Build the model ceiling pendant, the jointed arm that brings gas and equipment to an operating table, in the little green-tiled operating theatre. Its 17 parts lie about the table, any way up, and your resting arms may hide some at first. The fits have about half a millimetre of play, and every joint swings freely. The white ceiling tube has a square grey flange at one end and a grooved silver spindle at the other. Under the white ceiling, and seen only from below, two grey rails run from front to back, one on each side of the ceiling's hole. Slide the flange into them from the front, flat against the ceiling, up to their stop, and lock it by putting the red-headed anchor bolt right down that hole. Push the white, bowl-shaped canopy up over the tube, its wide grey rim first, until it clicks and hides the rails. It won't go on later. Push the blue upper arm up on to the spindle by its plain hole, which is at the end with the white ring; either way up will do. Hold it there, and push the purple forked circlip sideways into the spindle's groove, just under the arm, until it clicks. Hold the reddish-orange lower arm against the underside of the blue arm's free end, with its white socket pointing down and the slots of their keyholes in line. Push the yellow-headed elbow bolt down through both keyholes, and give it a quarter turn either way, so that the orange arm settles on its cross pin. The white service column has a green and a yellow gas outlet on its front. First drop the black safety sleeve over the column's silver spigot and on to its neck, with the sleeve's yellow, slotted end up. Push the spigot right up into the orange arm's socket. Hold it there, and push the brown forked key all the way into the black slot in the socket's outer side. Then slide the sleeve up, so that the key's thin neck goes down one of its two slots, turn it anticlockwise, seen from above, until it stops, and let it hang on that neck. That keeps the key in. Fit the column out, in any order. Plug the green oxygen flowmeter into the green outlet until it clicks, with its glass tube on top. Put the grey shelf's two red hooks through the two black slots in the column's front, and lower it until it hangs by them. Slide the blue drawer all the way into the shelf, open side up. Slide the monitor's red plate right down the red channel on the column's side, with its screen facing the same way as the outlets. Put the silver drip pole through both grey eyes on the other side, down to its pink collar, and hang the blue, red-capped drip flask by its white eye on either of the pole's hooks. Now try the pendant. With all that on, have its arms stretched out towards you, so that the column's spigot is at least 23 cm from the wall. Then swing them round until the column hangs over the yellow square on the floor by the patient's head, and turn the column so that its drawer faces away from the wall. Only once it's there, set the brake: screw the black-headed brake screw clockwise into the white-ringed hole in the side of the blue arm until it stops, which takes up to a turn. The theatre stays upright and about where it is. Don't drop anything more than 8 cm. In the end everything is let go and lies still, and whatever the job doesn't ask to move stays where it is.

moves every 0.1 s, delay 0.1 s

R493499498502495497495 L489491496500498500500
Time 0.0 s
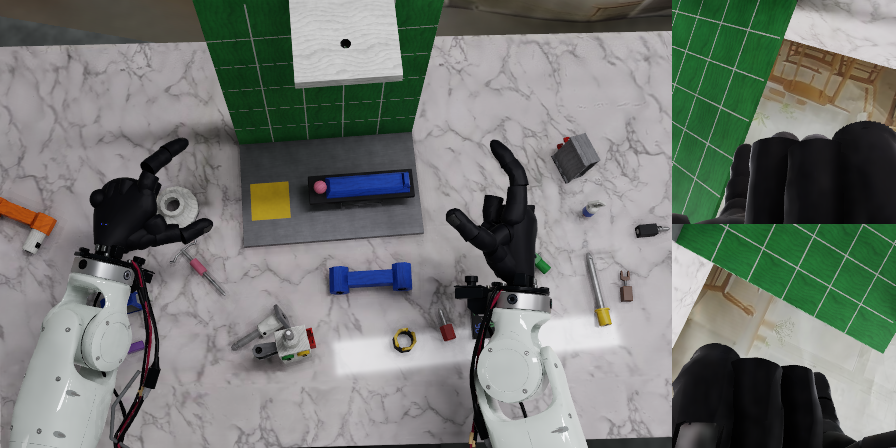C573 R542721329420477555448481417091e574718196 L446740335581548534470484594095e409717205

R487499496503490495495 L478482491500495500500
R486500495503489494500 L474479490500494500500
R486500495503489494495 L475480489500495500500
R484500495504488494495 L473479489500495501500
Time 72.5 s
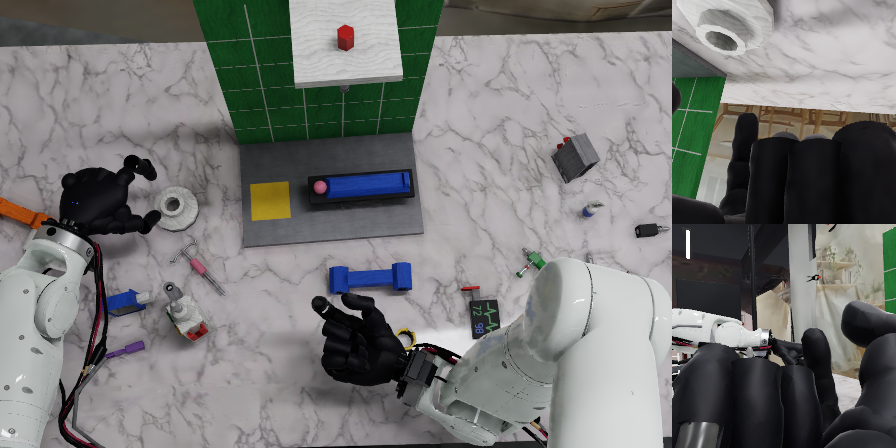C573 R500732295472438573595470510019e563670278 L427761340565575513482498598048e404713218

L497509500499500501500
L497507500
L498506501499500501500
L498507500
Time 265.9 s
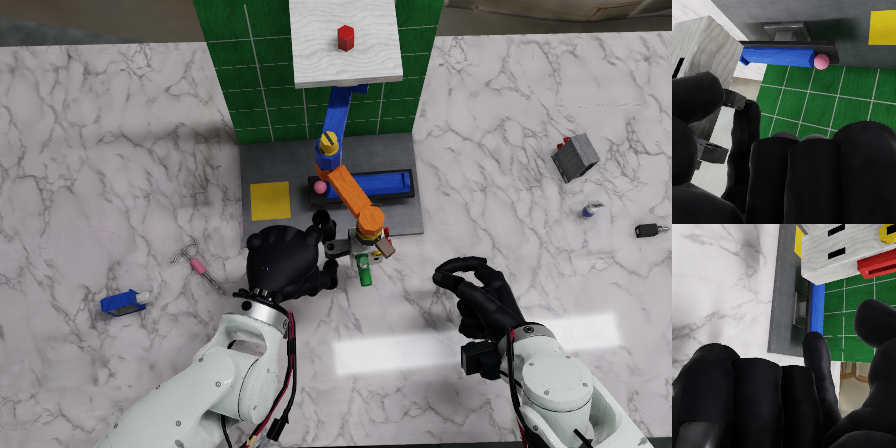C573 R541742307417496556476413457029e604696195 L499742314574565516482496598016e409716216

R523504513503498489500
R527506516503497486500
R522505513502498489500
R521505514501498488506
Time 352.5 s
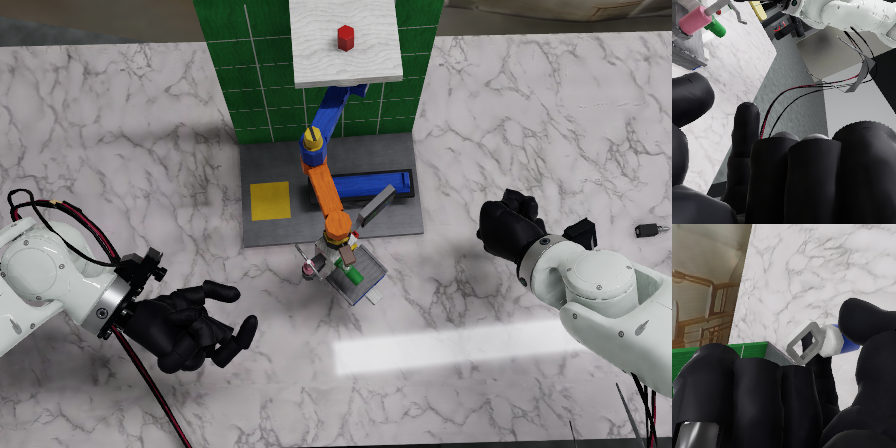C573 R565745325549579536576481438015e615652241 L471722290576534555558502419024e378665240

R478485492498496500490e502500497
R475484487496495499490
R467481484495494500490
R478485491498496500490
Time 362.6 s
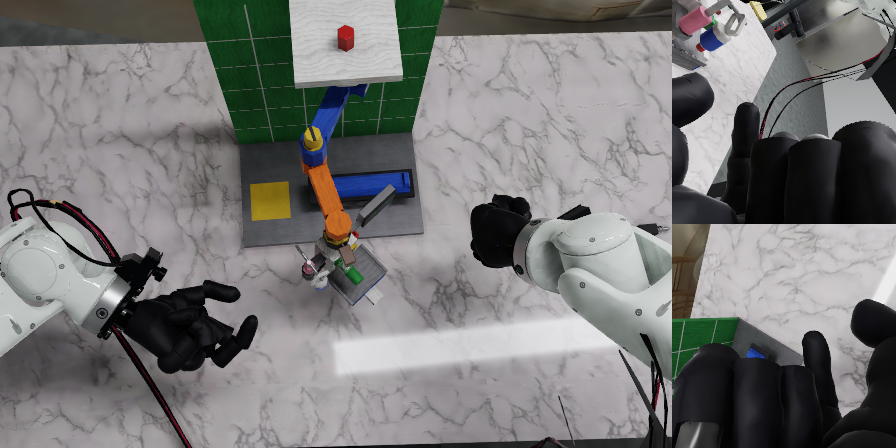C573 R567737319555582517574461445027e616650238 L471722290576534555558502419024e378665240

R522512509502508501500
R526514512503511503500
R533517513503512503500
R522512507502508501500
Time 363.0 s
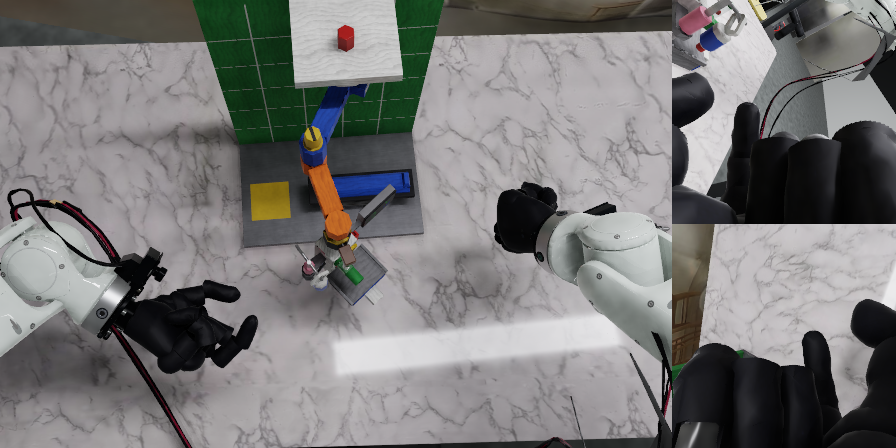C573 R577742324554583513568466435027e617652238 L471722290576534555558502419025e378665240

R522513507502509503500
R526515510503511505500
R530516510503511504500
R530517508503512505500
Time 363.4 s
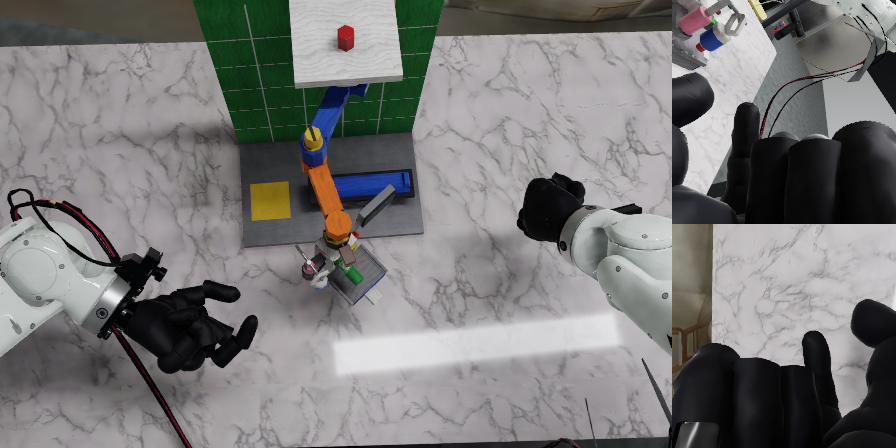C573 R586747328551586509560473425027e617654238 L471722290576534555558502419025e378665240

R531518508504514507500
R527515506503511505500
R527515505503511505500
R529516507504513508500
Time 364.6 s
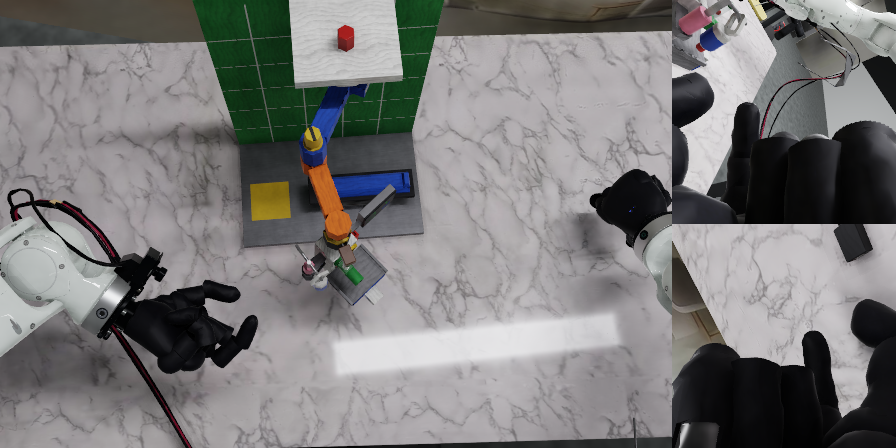C573 R615763333525597502522496403027e615663239 L471722290576534555558502419025e378665240

R512506499501504502500
R510506500501505503500
R512507499501505503500
R509506499501504503500
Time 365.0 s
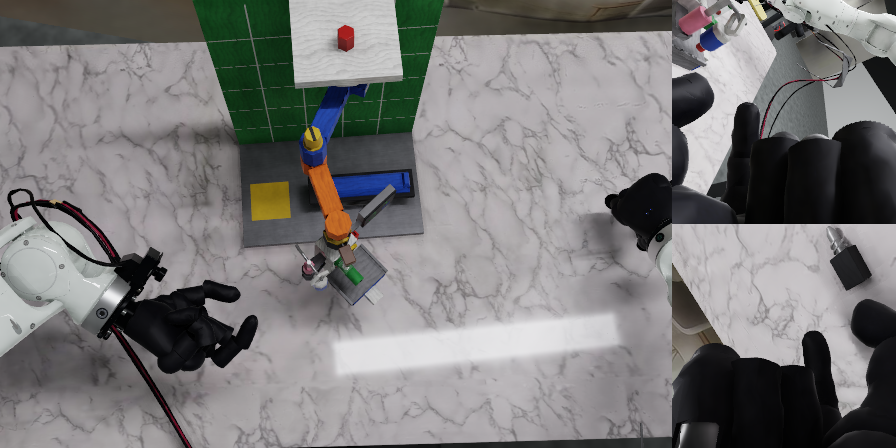C573 R620766333522598501516498401027e615665239 L471722290576534555558502419025e378665240

R508505500501503502500
R507504500501503502500
R507504500501503502500
R507504499500503502500
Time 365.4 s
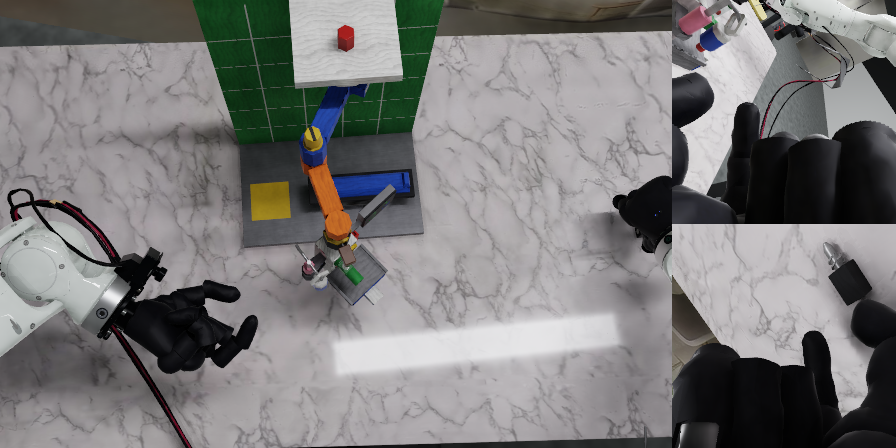C573 R623768333519598502512499401027e614666240 L471722290576534555558502419025e378665240

R506503500500503502500
R503502500
hold
hold
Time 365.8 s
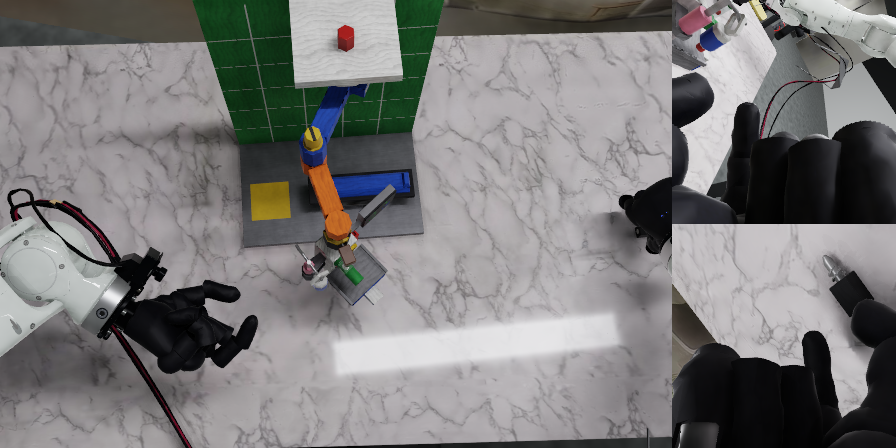C573 R624769332517599501509500400027e613668241 L471722290576534555558502419025e378665240

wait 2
R502514501
R504528500499499500500
R504523498
R506515497
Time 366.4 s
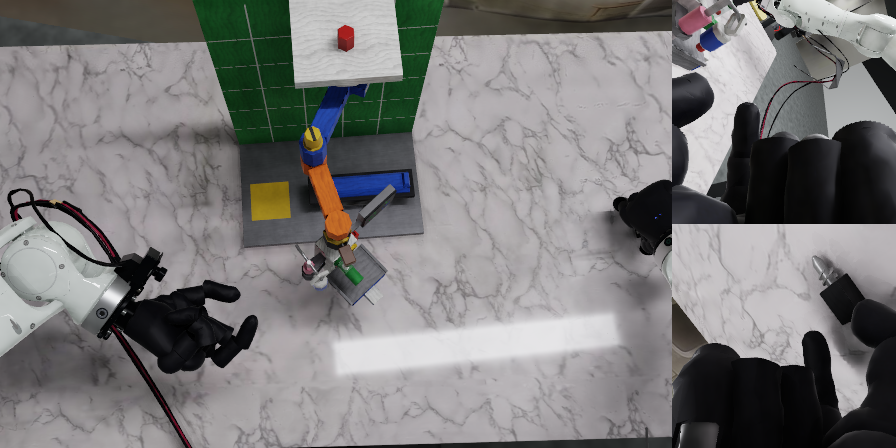C573 R624775333517599501510499401027e611672243 L471722290576534555558502419025e378665240

R505512499
R502511499
R502506499
R501503499500500500492
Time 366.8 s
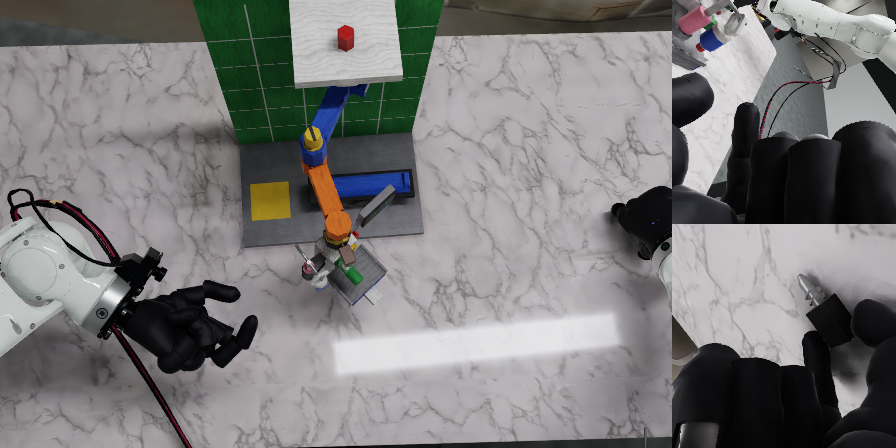C573 R626779333517599501510499401027e608675245 L471722290576534555558502419025e378665240

R500503499500500501492
R500502500500500501475
R501500500500500500479
R500500500500500500490
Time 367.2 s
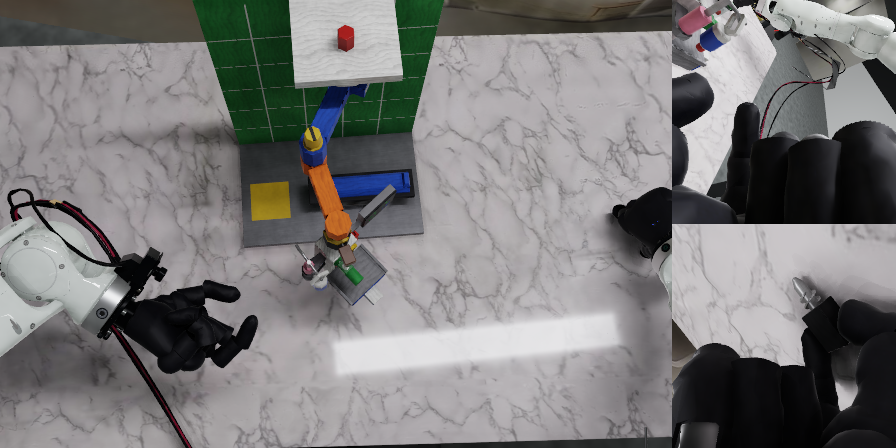C573 R626780333516599501510499401015e609675245 L471722290576534555558502419025e378665240

R500500500500500500490
R500500500500500500490
R497492498
R493484495
R490478495
R488479495
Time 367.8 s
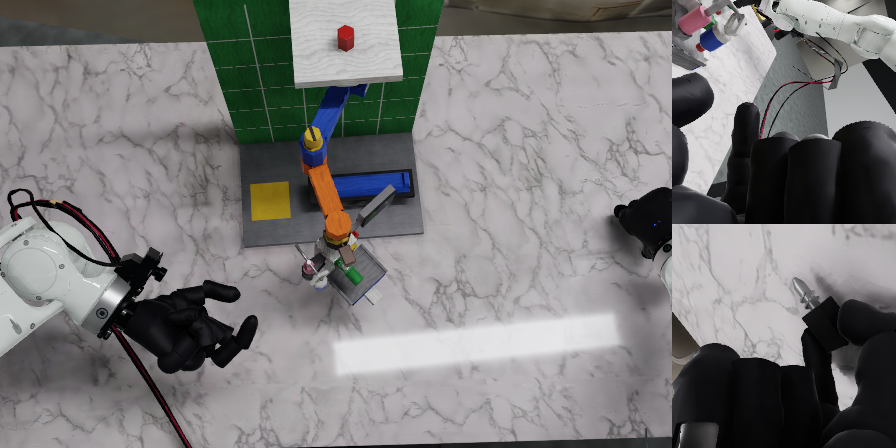C573 R624775331516599500510499400015e611672242 L471722290576534555558502419025e378665240

R491488498
R496496499
hold
hold
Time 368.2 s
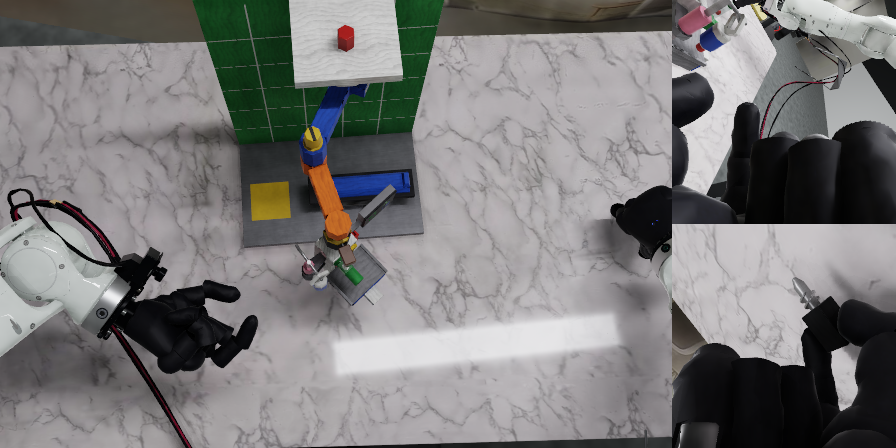C573 R622772330516599501510499401015e614668240 L471722290576534555558502419025e378665240

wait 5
R492500495500492499490 L501499501495496495500
R483500490500484499490 L501498503490493489500
R479500487499481500490 L500501502488491487500
R479500487500482501490 L500503501487491488500
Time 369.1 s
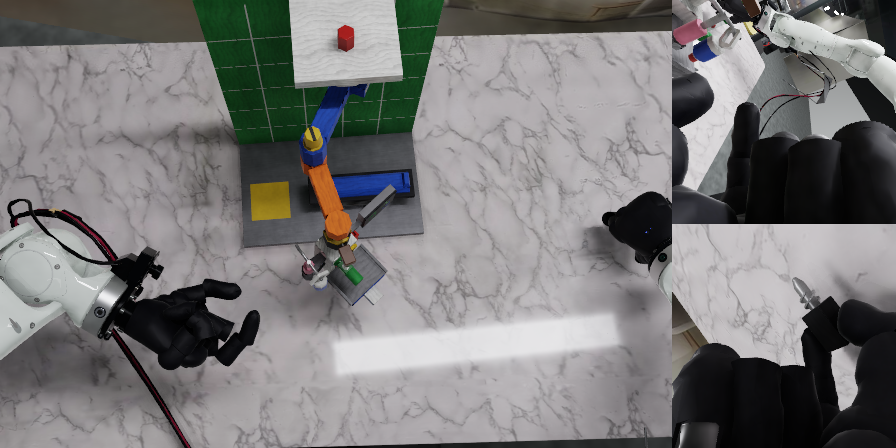C573 R617772327517598504528499404015e614667239 L471720291576529558564485424025e378667240

R480500487500482501490 L501502501487491488500
R480501486499481500490 L501502501487492488500
R480500487500481500490 L501502501487492488500
R479499488500482500490 L501502501487492488500
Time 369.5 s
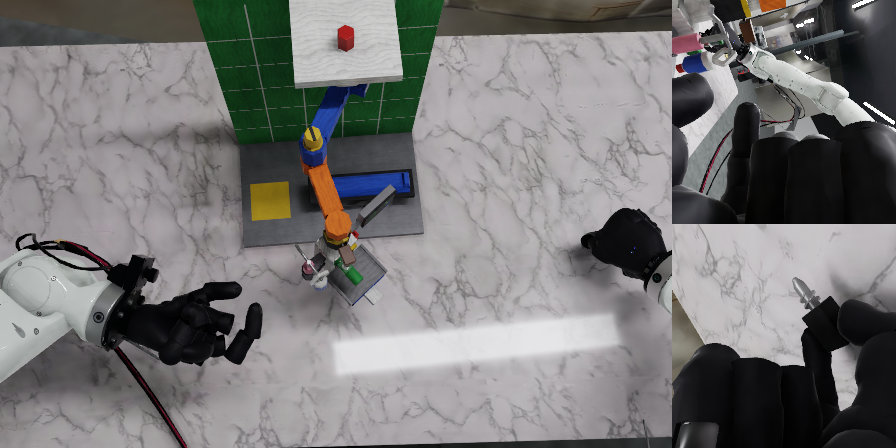C573 R608771322515598509553499416015e615666238 L472719292573526563568460438025e379671239

R480500487499482500490 L501502501486492488500
R479500487500481500490 L501502500486493488500
R480500488500481500490 L501502500486493489500
R480500489500482500490 L502501500486493489500e502518490
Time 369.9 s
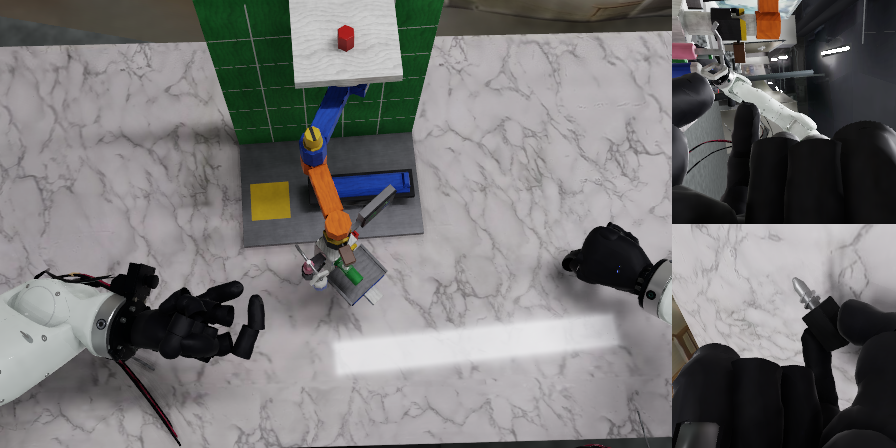C573 R600772316513598512574498433015e615666239 L472719294570526566565438455025e380675238

R480499489500482500490 L502500500486494488500e502519489
R479500488500481500490 L503499501485494487500
R479499489500481500490 L503500501485494488500
R480499490500482500490 L503500500485495488500
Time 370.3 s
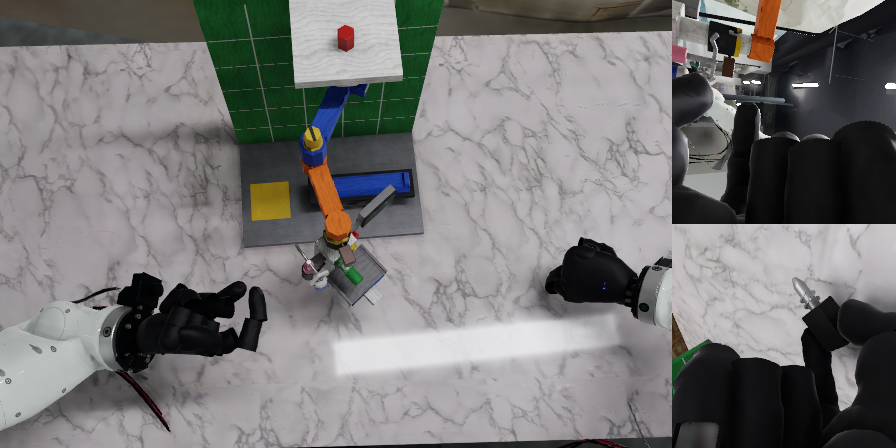C573 R592771310510598515590498456015e614666241 L473718295569527568555420476025e381681235

R480499490500482500490 L503500499485496488500
R480500489500481500490 L503499500485496488500e503515488
R479500489500481500490 L503499500484496488505e503516486
R479499489500482500490 L502498501484495487505
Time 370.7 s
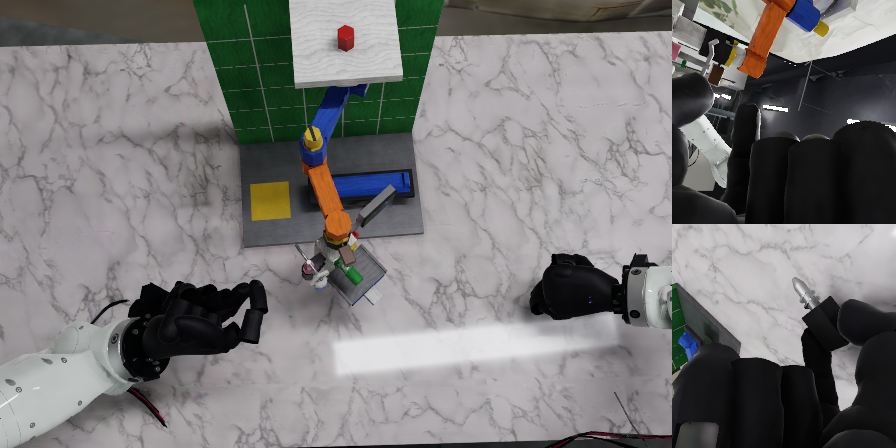C573 R584771305506598517598498481015e612666244 L474717296569529566541409497026e382686232

R479499489500482500490 L503498501484496488500
R478499488500481500490 L504498500484497488500
R478499488500481500490 L503498501484498488500
R477499488500481500490 L503498500484498488500e503512488
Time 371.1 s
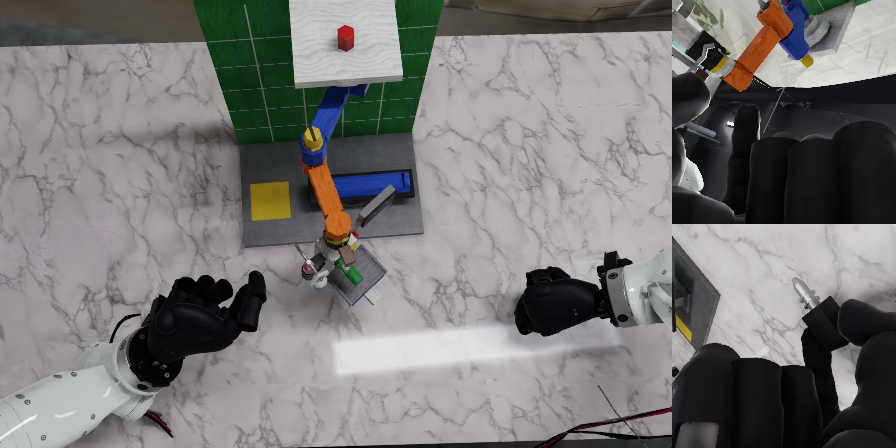C573 R576771300502598518600497508015e610665248 L474716297571531563524405520028e383689229

R477499488500481500490 L503498501485498488500e503512486
R477499488500481500490 L503498501484498487500
R483508492500486500490 L503498501486498488500
R489514495500491501490 L503498500488499490500
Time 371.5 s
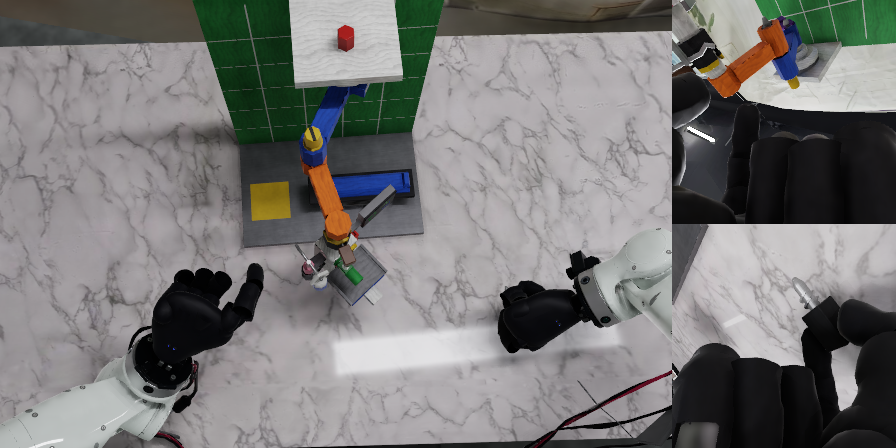C573 R567772296497598519595497532015e606666253 L475715298575531559506409540028e384693225

R495517495499494500490 L502498500490500493500
R498511496499497499490 L501499500494500496500
R499509498 L501499500493500494500e502506491
R500509499 L501499501491499492500e502507489
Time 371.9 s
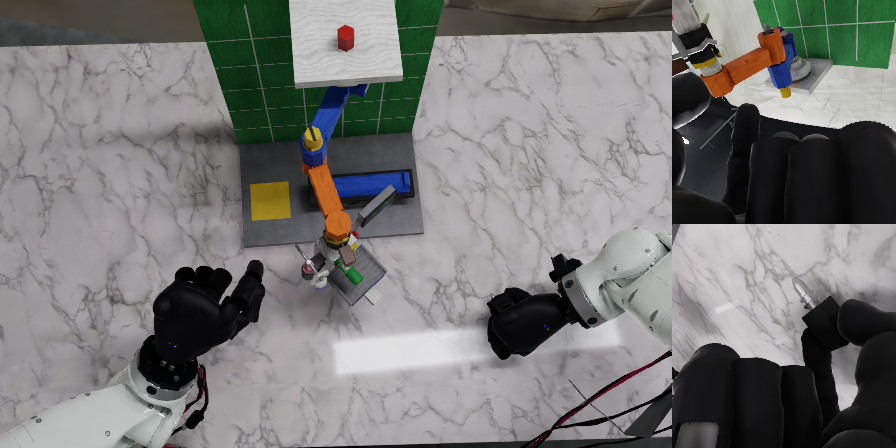C573 R566776295496598518593497537015e603669256 L476715298578531555499414550028e384694224

R500509499 L502498501490499492500
R500506500 L502499500494500495500
R499502501 L502498500492500493500
L502498502487500489500
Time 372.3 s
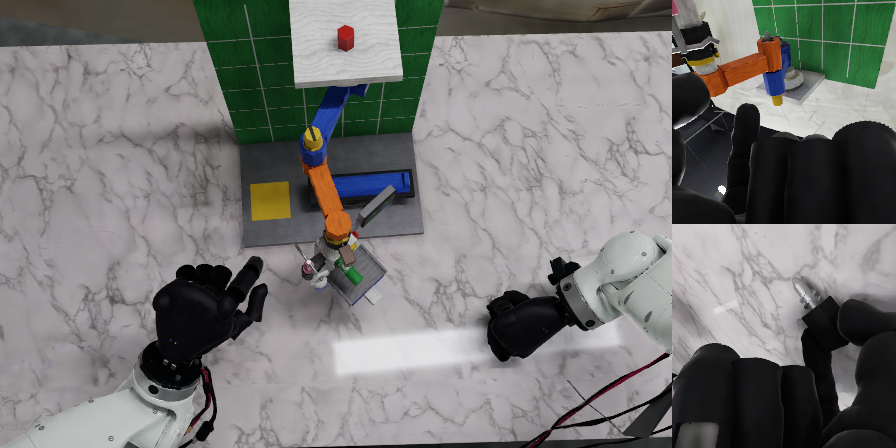C573 R566779294497598518593496537015e602671256 L476715299580529553489421560028e385695221

R498500501500500501518 L503497501485500487500
R498500501500500501518 L503496501485501487500
R499500500500500500513 L504496501485501487500
L504496501485501487500e502505489
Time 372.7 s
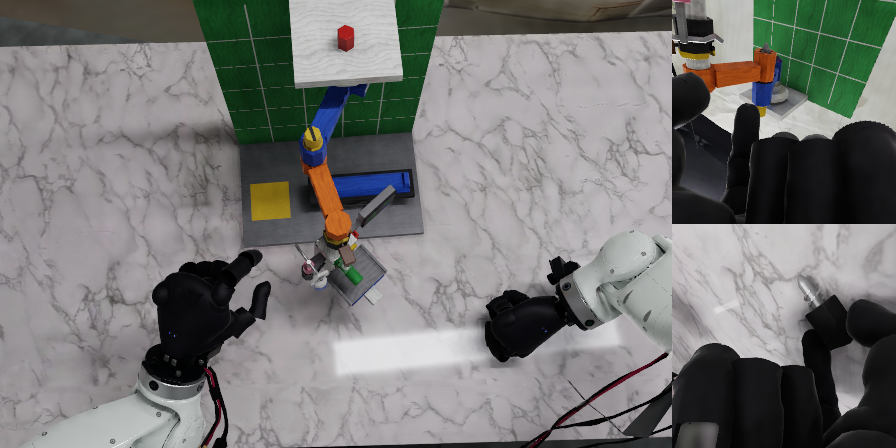C573 R566779294496598518593497537024e602671256 L477714300585524547476439575028e385696219

L503498500491501492500e502504491
L500499499497500497500
hold
hold
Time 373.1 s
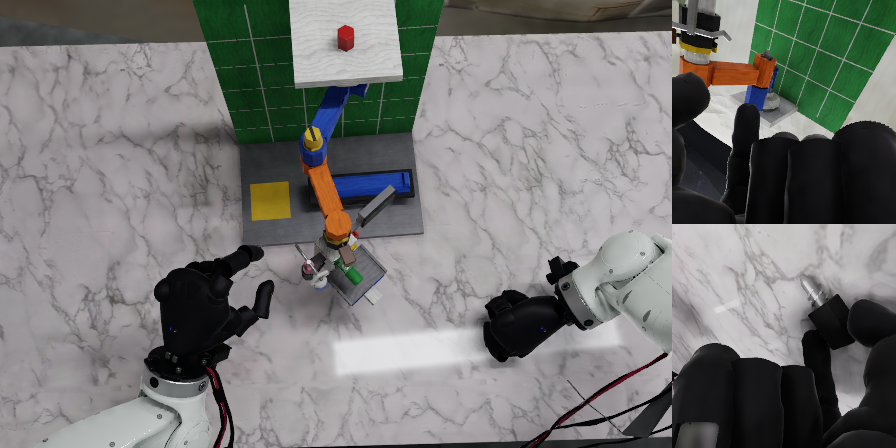C573 R566779295496598518593497537024e603670256 L477713300587522544473446580028e386698217

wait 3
R500489501500503502500 L501497503503503493505
R500478501500506503500 L501493505506507487505
R499479504500512506500 L501493508507509485500
R497485505500516508500 L501493508506509485500
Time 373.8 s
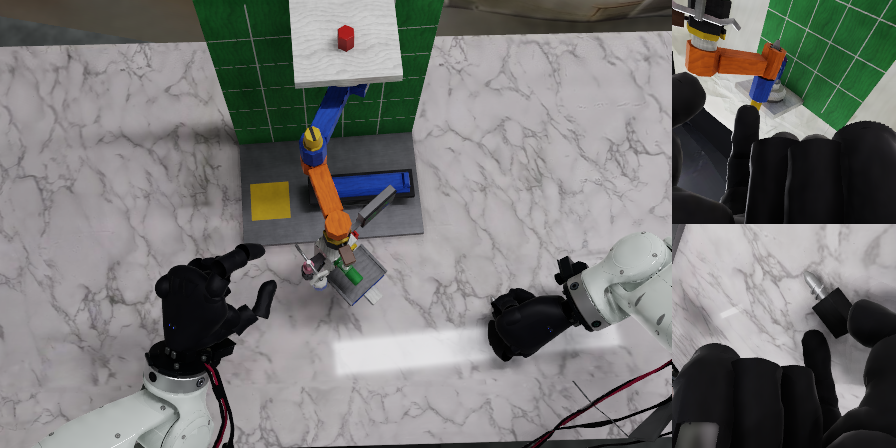C573 R566773295494598518596501528024e606668252 L478711301593505537472446579031e389700219

R499493503499518508500 L501495508505510485500
R499496501499518508500 L502495508505511485500e519516505
R499498501500518508500 L502495509504512487500e519516504
R499498501500517508500 L501495509502512487500
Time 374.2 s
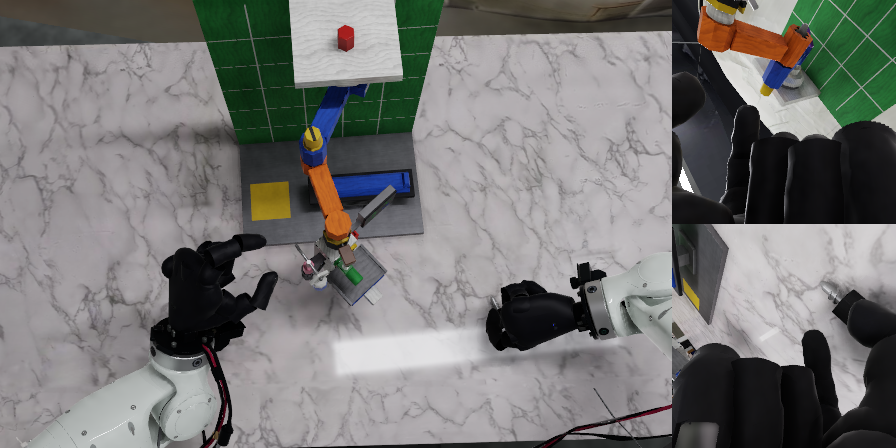C573 R567771297488597520599512502024e610668246 L479708303596483520474446580031e394705223

R499499501500517509500 L502496508499514488500
R499499502501517509500 L503495508497515489500
R499499500501517508505 L505496507494515492500e506503504
R498498500501517508505 L505496507491514494500e501501501
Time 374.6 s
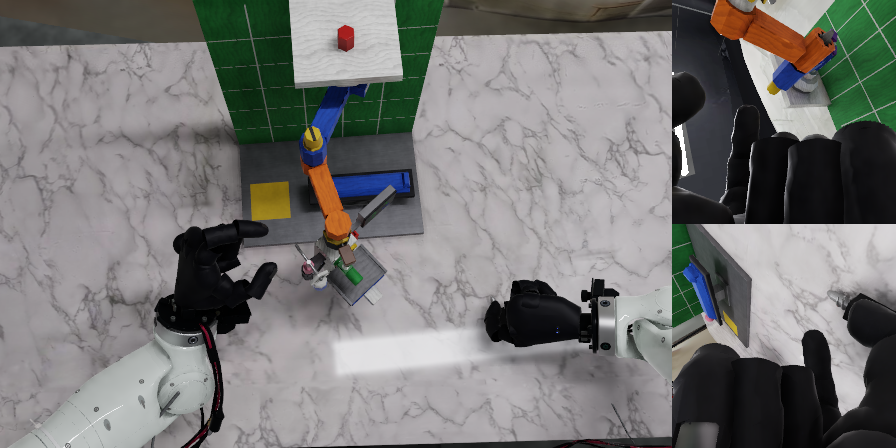C573 R567770298482595524595523478026e613669241 L480707306595468501484454587031e398707226

R498498501501518509500 L503496506487512495500
R498499501501517509500 L503495504485511497500
R498499500501517509500 L504495502484509499500
R498499499501517510500 L505496502484508500500
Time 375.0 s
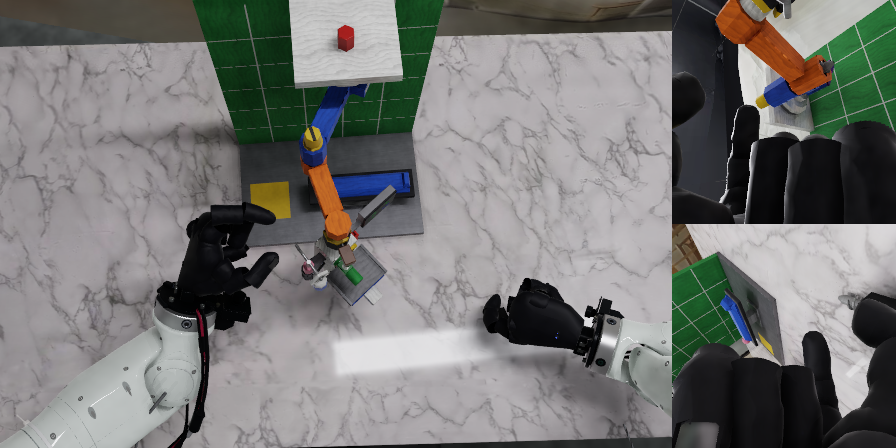C573 R566769299478592531582535455028e615671236 L481706309592462495495475597031e395704226

R498499499502517510500 L505497501483506501500
R497499499502516509500 L504496501482505501500
R497499498502516510500 L504496500482505501500
R497498498502516510500 L504496501482504501500
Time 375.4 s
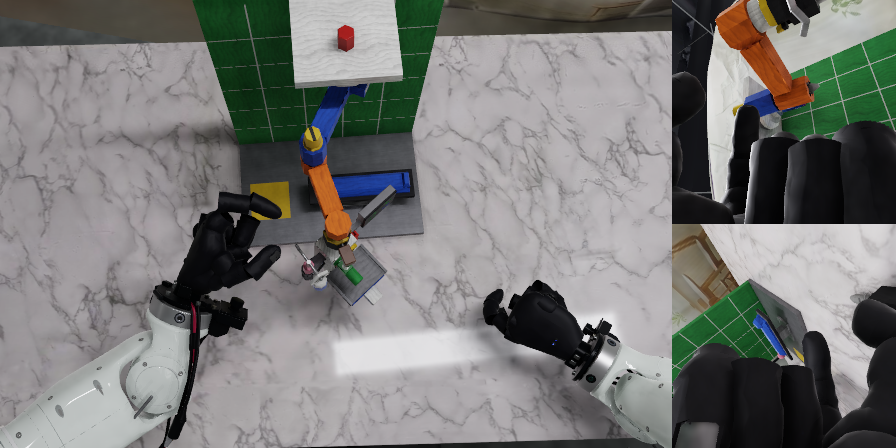C573 R567768300474588540563547438028e615673233 L482705310592461499502502600031e388698225

R496499497502516510500 L504497501482503502505
R494499498502516511500 L505497500482502502505
R494500498502515512500 L504496501482501501500
R495500497502515512500 L504495501482501501500
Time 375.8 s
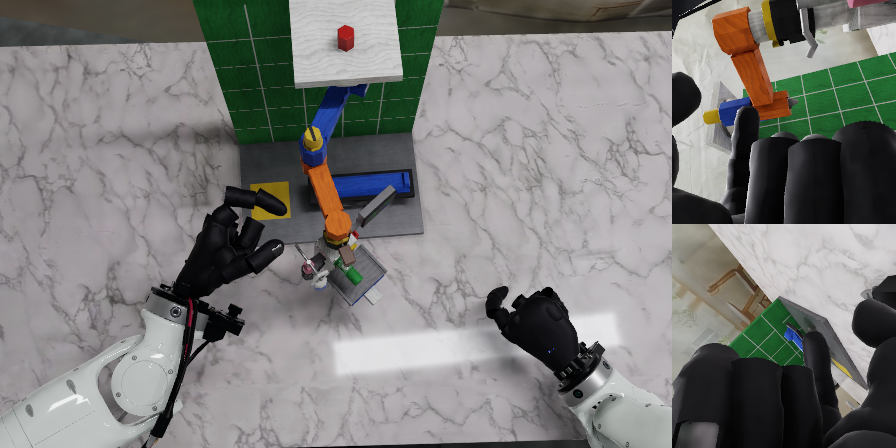C573 R566768300471583549540556428028e614678231 L483706311592463508504531595035e383693224

R496500497501515512500 L503495502482500501500
R496500496501514513500 L503495502483500501500
R497499497501514513500 L504495502483500501500
R497500496500514513500e495517483 L504495502482499501500
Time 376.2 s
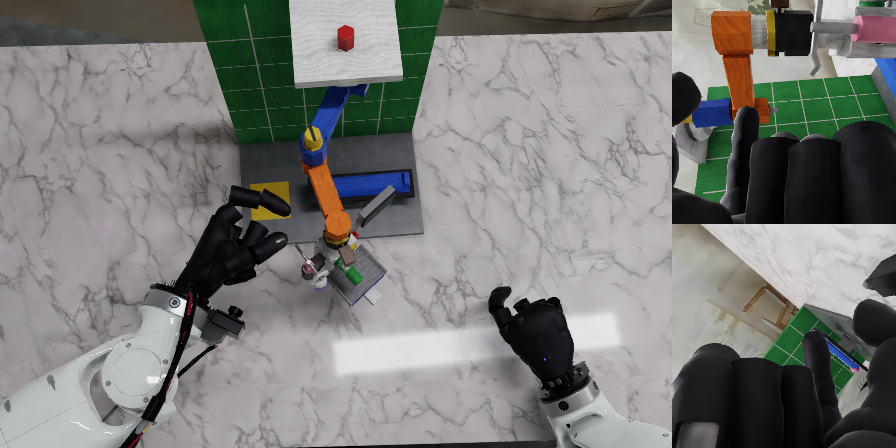C573 R566767299469577556513562423028e612684227 L484706312593467518504556583035e381689225

R497500496499514514500e495517481 L503495502482498501500
R499501496499515514500 L503495503483498500500
R499500497499514514500 L503495504483498500500
R498500496498514514500 L504494504483498500500
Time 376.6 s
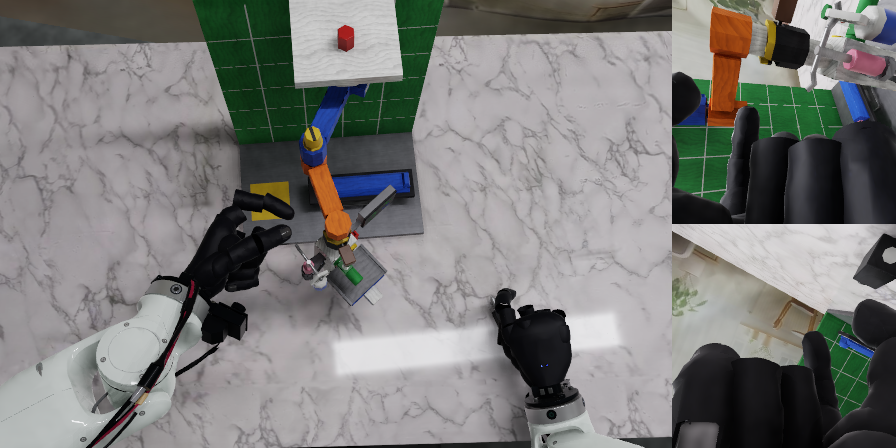C573 R566768298466571561485560422028e610690222 L485707312592474530501577563035e381688227

R499500496497514514500 L504494504483497500500
R498501496497513514500e494513479 L504495505483497500500
R499500497497513514500e493513476 L504495505483497500500
R503501496497515514500 L504495506483496500500
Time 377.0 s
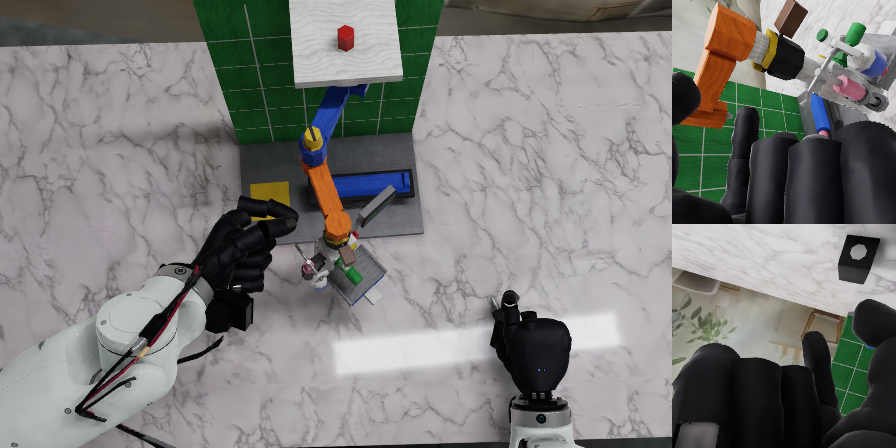C573 R565768296465568565459551424028e608694216 L487707313590484539499592539035e385690233

R502500497496515514500 L504495506484495500500
R500500497496514514500 L504496507484495500500
R500499497496514513500e492510480 L503497507483496500500e511493525
R500500496496514513500e490511477 L503497507483496500500e509487527
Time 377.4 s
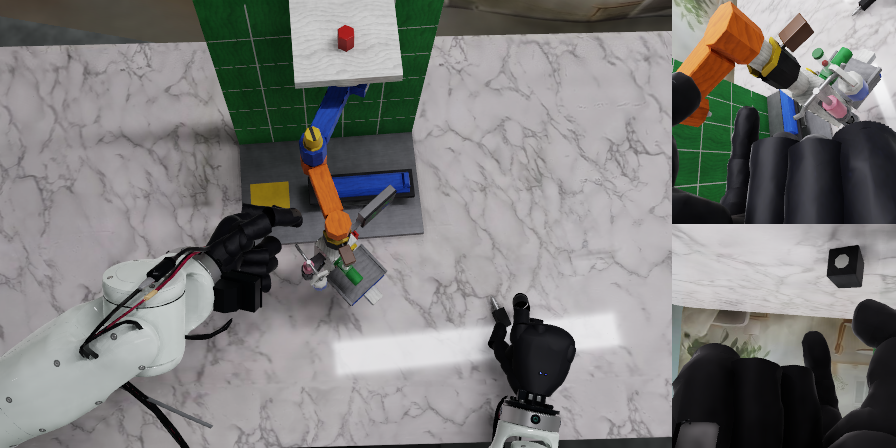C573 R566768295465566567436536432028e605697210 L488707314588495548499599513035e389691240

R503501496495515513500 L501496507491497501500
R503501497495515513500 L501497505
R501500497495514513500
R501499497495514513500e487509480 Le495488504
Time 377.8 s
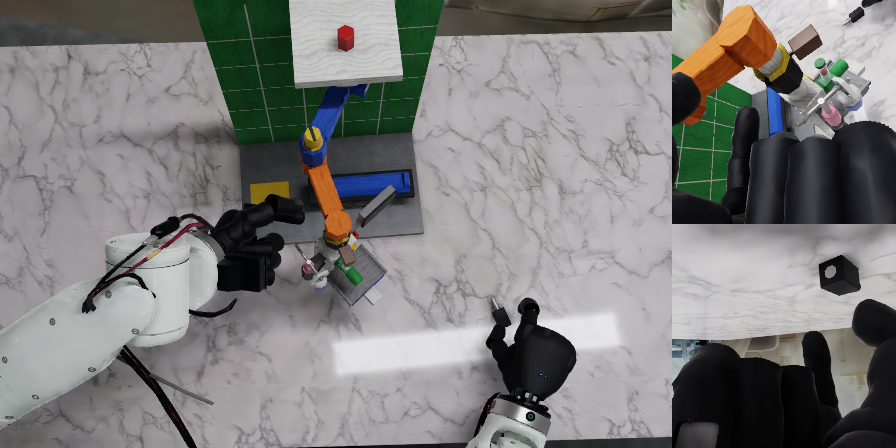C573 R567769294468565569418518445028e602701203 L489706315587499550498600505035e391688245

R502499497495514512500e485511478 Le493486504
R504500496494515512500 L498500501
R503500498496509507500
R501498500500503503500
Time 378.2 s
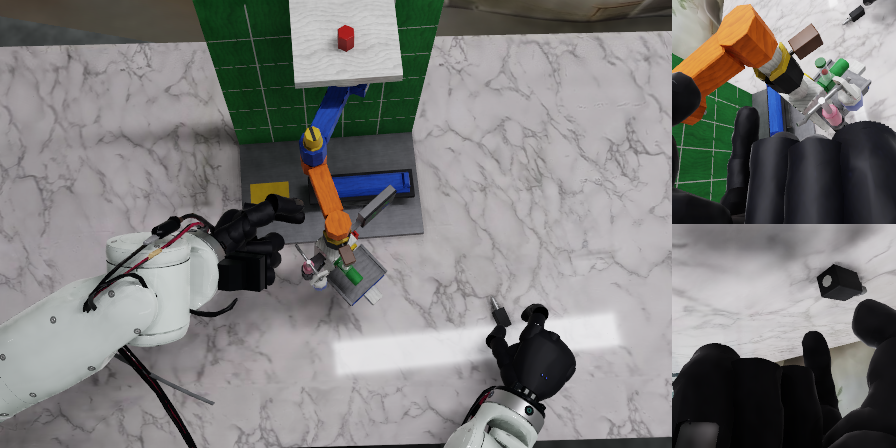C573 R568769293470565570409502459028e598703198 L488706316586499550498600505035e390685246

R501500500
R500501499
hold
hold
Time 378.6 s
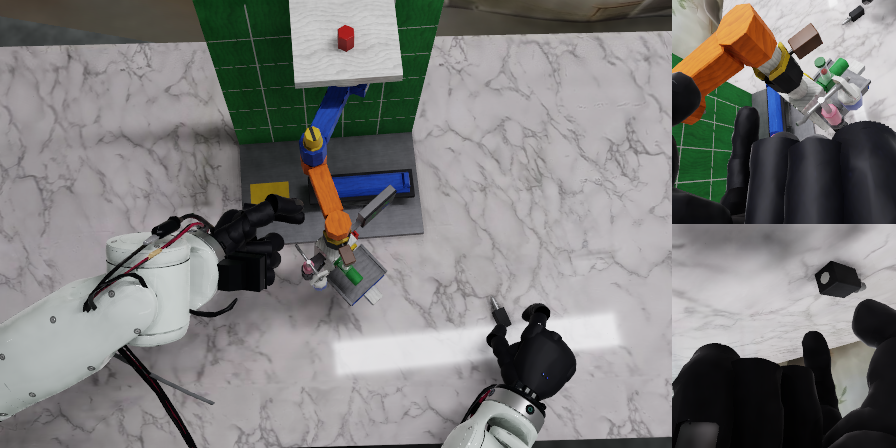C573 R568769293469565570409501459028e597704197 L488706315586499550498600505035e390685246

hold
hold
R497515504499503500500 L508500505
R494529508499505501500 L517500509
R495522506500503501500 L514500507
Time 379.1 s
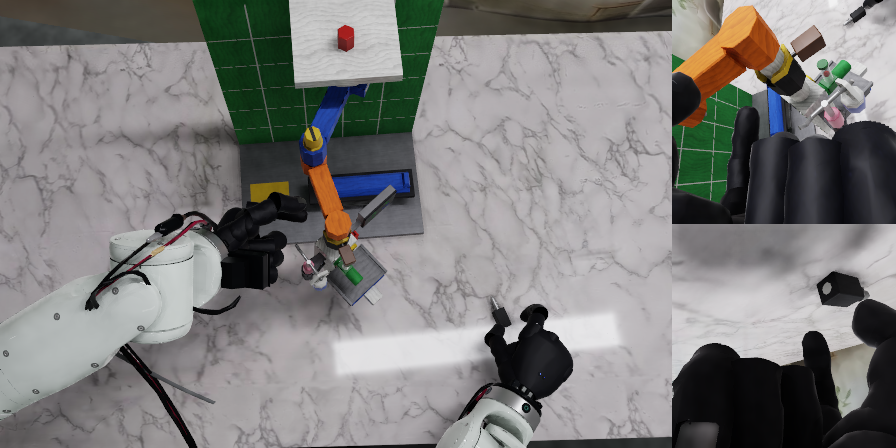C573 R567775294472565571407500463028e594707198 L491706317586499550498600505035e391685248

R498513504 L512500506e506492512
R498511504500501500500e486509498 L512501508e506489514
R497508503e487508495 L513500507
R501503500 L511500505
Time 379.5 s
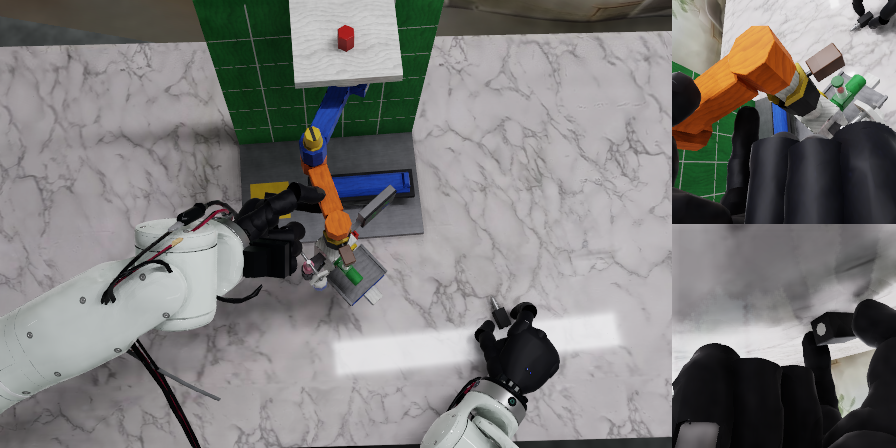C573 R565779295472564571407500464028e589711198 L496706320586499550498600505035e394684253

R502501500500500500469 L506500503501501501463
R500501500500500500469 L502500502501501501463e500495503
R501502499499500500489 L500500501500500501485e499495502
R501502498499500500489 L499500501500500500485
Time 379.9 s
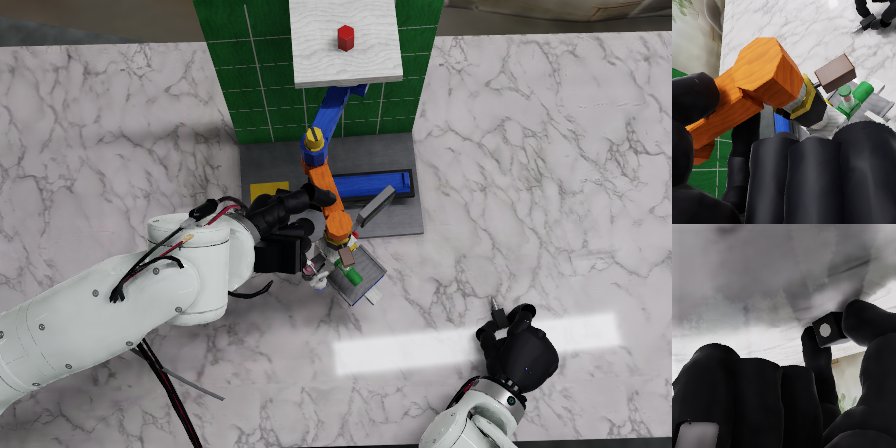C573 R566779296472564572407500464016e588711198 L498706320587499550498600505020e396683255

R501502499499500500489 L499500501500500500485
R501502499
R501502499
R501502499
R501502499
R501495499
R501489499
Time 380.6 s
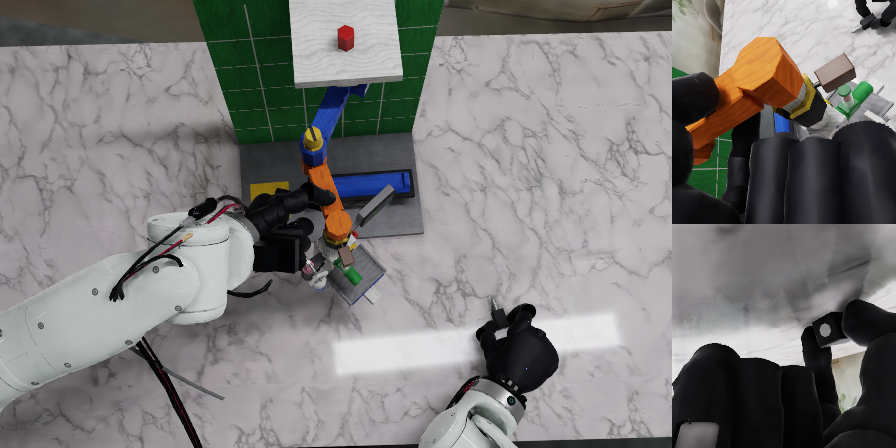C573 R566779295473565571406499465016e589711198 L498706320587499550498600505020e396682255

R500485500
R499489501
R499491501e498500494 Le496489503
R499491501e497500493 Le496488504
